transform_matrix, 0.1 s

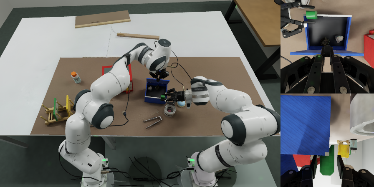R 431 -119 106, 15 91 -39, -99 14 -4, 41. L 510 -75 231, 3 0 -100, 11 99 0, 13. Camera -143 49 1130, 51 0 -86, 0 -100 -1
right matrix: -0.023 -0.989 0.146 0.431 -0.389 0.144 0.910 -0.119 -0.921 -0.036 -0.388 0.106; gripper: 0.041
left matrix: -0.993 0.112 0.031 0.510 0.112 0.994 -0.001 -0.075 -0.031 0.002 -1.000 0.231; gripper: 0.013

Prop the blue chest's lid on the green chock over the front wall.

right matrix: -0.027 -0.989 0.145 0.425 -0.383 0.144 0.912 -0.132 -0.923 -0.031 -0.383 0.126; gripper: 0.042
left matrix: -0.992 0.111 0.054 0.495 0.112 0.994 -0.002 -0.069 -0.054 0.004 -0.999 0.224; gripper: 0.000
